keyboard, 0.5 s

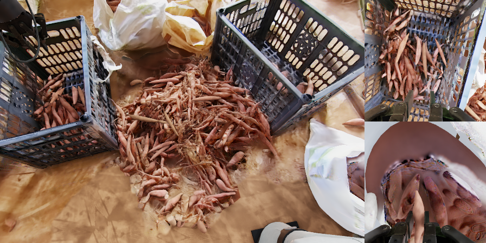R 617 636 68, -2 100 0, 71 1 71, 20. L -446 435 454, 0 100 0, 90 0 43, 28. Camera 801, -3 91 42, 100 3 0

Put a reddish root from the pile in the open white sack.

R> d1 f12 x20 L> x1
